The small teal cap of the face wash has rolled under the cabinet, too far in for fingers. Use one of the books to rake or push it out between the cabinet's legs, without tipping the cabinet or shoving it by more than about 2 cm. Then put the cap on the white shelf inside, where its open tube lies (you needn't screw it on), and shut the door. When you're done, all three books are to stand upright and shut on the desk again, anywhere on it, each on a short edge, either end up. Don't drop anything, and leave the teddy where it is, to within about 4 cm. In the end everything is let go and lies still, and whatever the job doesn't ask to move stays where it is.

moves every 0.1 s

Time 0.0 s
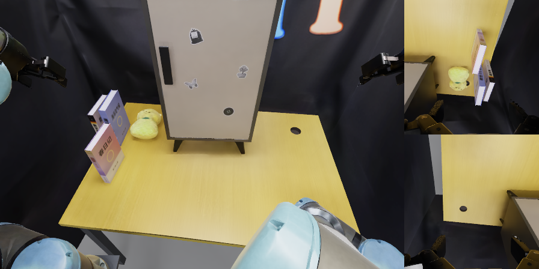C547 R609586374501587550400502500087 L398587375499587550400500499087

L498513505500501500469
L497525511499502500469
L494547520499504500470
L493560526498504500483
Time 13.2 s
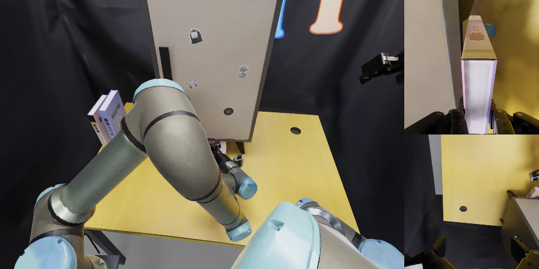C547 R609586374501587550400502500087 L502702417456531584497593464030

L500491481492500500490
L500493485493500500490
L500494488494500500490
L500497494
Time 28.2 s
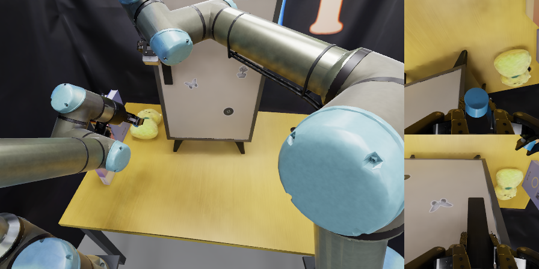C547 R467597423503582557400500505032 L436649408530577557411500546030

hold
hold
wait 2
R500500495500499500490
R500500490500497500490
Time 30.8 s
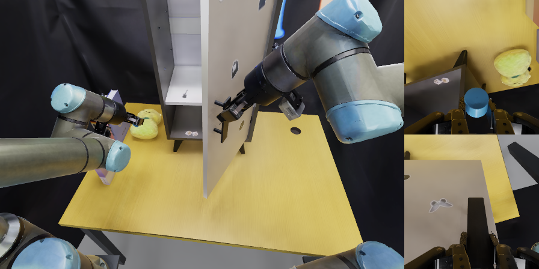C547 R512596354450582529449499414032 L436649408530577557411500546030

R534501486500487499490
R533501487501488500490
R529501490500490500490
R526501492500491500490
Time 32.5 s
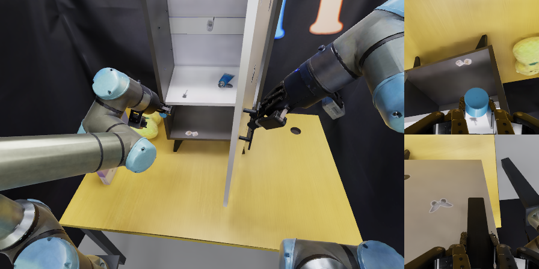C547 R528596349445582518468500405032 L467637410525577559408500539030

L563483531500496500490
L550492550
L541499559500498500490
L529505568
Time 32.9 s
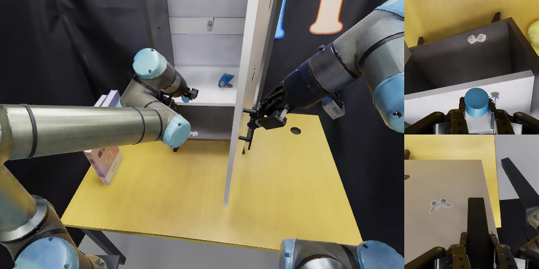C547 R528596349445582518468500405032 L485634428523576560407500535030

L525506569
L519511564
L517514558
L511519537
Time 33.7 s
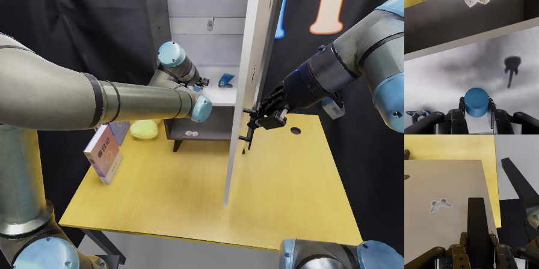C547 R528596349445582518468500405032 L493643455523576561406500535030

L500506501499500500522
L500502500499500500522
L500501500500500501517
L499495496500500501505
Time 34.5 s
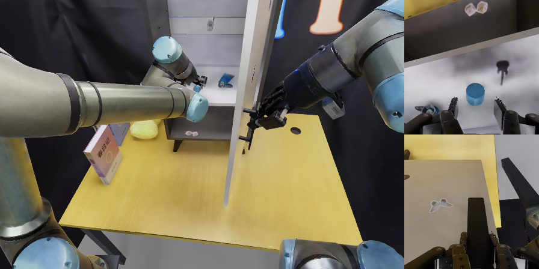C547 R528596349445582518468500405032 L490635446522577560406500535052

L484478440
L479485432
L476487432
L463490439500502500500
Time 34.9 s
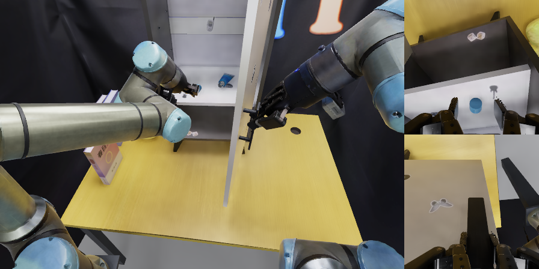C547 R528596349445582518468500405032 L482629422522577560406500535052

L452492447
L439496464500504500500
L433499475500504500500
L428503487500505500500
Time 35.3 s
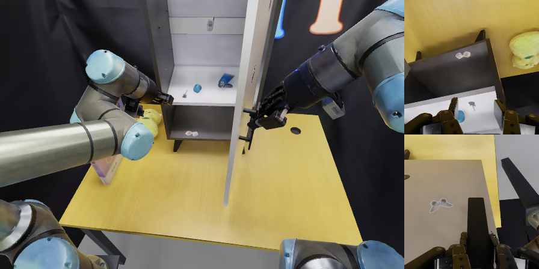C547 R528596349445582518468500405032 L460627409525577559408500540052

L427504491500505500500
L429504494500505500500
L431504494500504500500
L449503495500503500500
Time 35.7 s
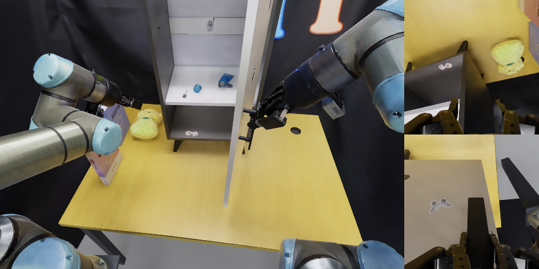C547 R528596349445582518468500405032 L434629406529577558411500545052

L464502496
L485501498
L493501499
hold
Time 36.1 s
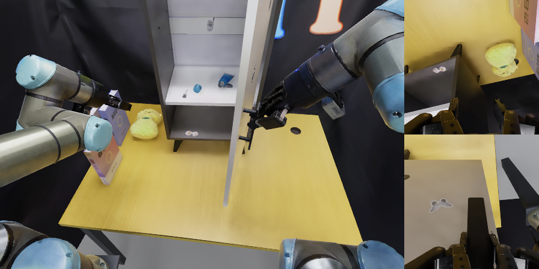C547 R528596349445582518468500405032 L428629405529576557411500546052

hold
R497500501500501499490
R493500502500503499490
R483500505500507500490
R476500508500509500490
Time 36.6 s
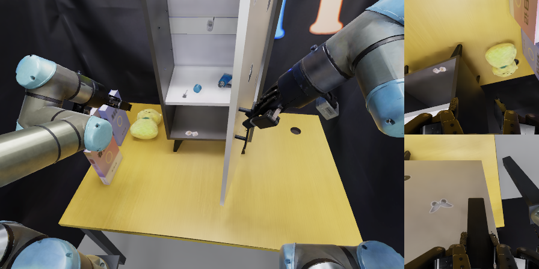C547 R524596350447582521463500407032 L428629405529577557411500546052

R469500511500512500490
R467500513500512500490
R465500516501514500490
R465500518500514500490
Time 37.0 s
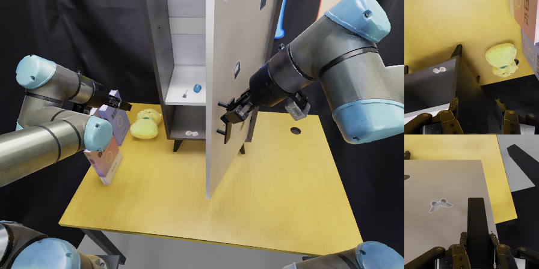C547 R511596355451582530448500415032 L428629405529577557411500546052

R464500521500515500490
R464500523500516500490
R463500527500517500490
R463500530500518499490
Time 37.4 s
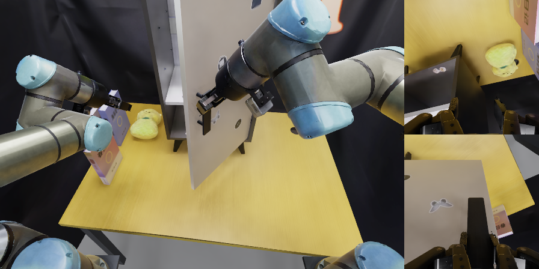C547 R497596363458582539431500427032 L428629405529577557411500546052

R463500534500518500490
R463500537500519499490
R465500541500519500490
R467500543500520500490
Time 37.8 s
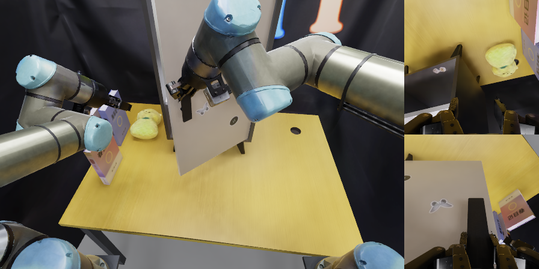C547 R484597377469582548416500446032 L428629405529577557411500546052

R470500546500520500490
R473500547500520500490
R476500549500520500490
R479500550501519500490
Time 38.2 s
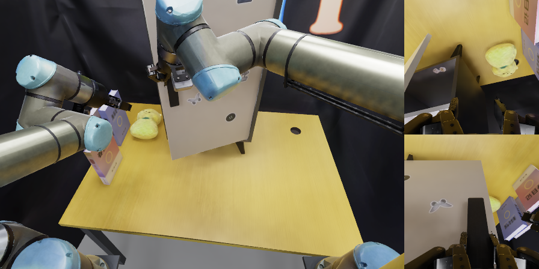C547 R473597395482582554405500469032 L428629405529577557411500546052

R483500551500519500490
R486500550500519499490
R490500546500517500490
R493500542500516500490
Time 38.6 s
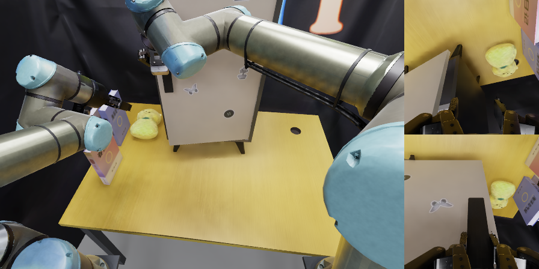C547 R468597413495582557400500492032 L428629405529577557411500546052

R496500532500512500490
R497500527500510500490
R499500517500506500490
R499500512500504500490
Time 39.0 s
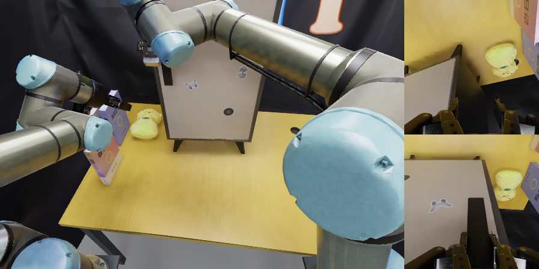C547 R467597422502582557400500504032 L428629405529577557411500546052

R499500505
R499500502
R500499500500500500526
R500499499500500500526
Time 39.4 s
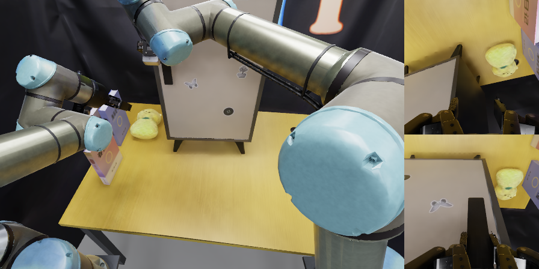C547 R467597423503582557400500505036 L428629405529577557411500546052

R499498499500500500526
R499498498500500500518
R500493495500500500506
R500489492
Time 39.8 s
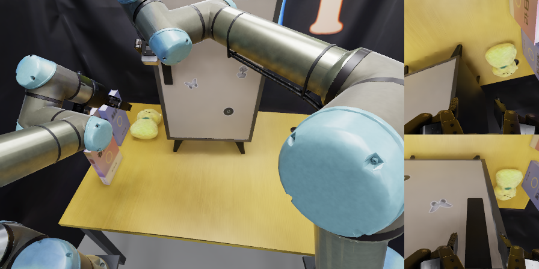C547 R467596422503582557400500505058 L428629405529577557411500546052

R500474483
R499464476
R499458471
R499459472
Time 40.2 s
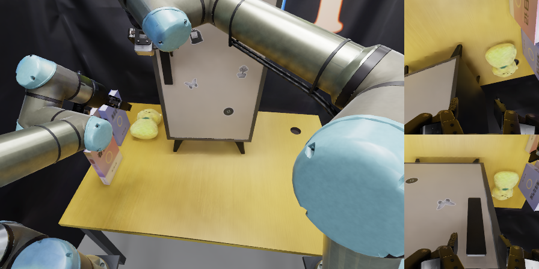C547 R466584414503582557400500505058 L428629405529577557411500546052

R500467479
R500476485
R501489493
R501494497
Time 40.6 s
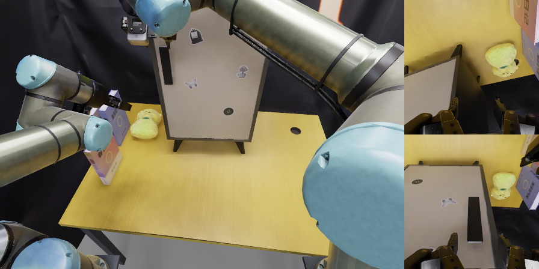C547 R466577409503582557400500505058 L428629405529577557411500546052

R501498500
hold
hold
hold
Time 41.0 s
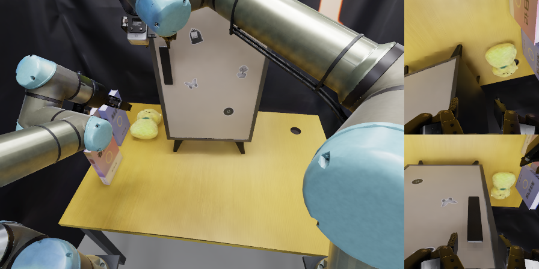C547 R466576409503582557400500505058 L428629405529577557411500546052

hold
hold
hold
hold
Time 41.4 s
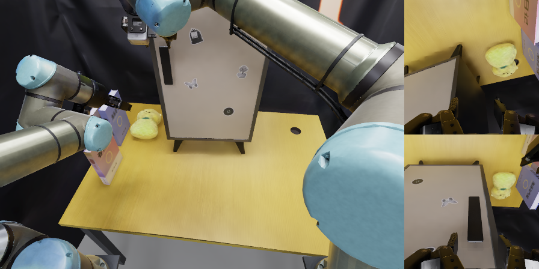C547 R466576409503582557400500505058 L428629405529577557411500546052

hold
hold
hold
hold
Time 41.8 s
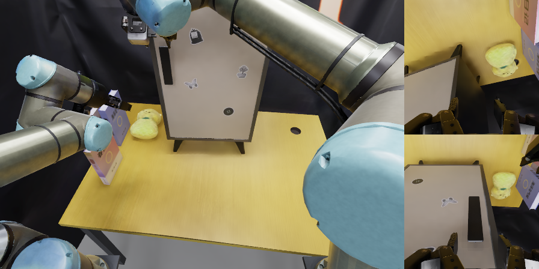C547 R466576409503582557400500505058 L428629405529577557411500546052

done
